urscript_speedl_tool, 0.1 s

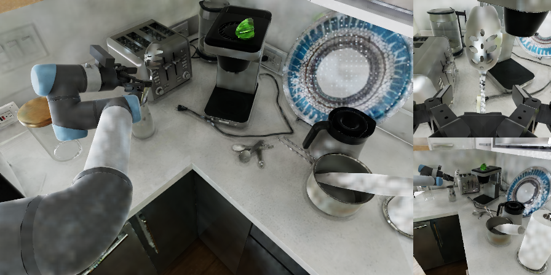R -205 524 694, 68 42 60, 67 -1 -75, 85. Camera 760, 0 77 64, 100 0 0

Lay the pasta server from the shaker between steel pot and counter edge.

speedl(in_tool([0.000, -0.003, 0.043, 0.00, 0.00, 0.00]), a=5)
rq_move(109)
